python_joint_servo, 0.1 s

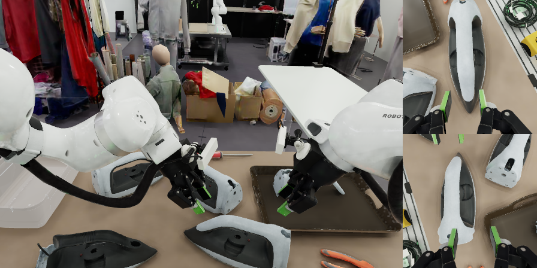R joints 29 -34 -14 -155 20 136 -69, 390 -241 161, 14 41 -90, 96 -28 2, 54. L joints -75 5 37 -121 -47 130 104, 408 -49 135, -16 -55 -82, -94 33 -3, 46. Camera -87 -20 625, 86 -3 -51, -1 -100 4
right.servo_j([0.504, -0.587, -0.240, -2.702, 0.357, 2.374, -1.199])
right.gripper.move(0.054)
left.servo_j([-1.312, 0.087, 0.649, -2.111, -0.817, 2.269, 1.815])
left.gripper.move(0.046)

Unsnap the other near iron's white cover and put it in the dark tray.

right.servo_j([0.500, -0.667, -0.104, -2.772, 0.352, 2.401, -1.032])
left.gripper.move(0.045)
